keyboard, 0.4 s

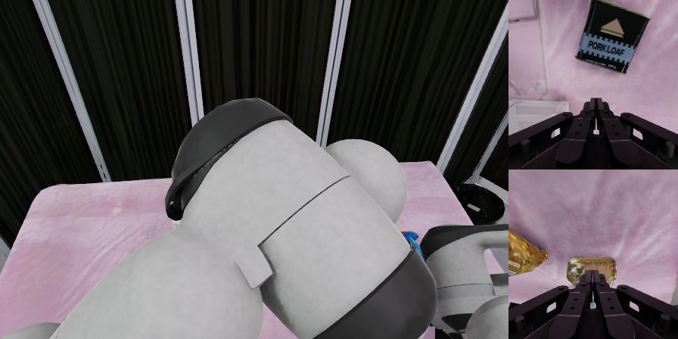R 255 858 422, -66 71 24, -34 0 -94, 1. L 55 815 486, -6 100 7, -3 7 -100, 1. Camera 940, -1 68 73, 100 1 0

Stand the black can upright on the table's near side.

R> x1 L> d6 f21 w1 k3 e9 l3 x1
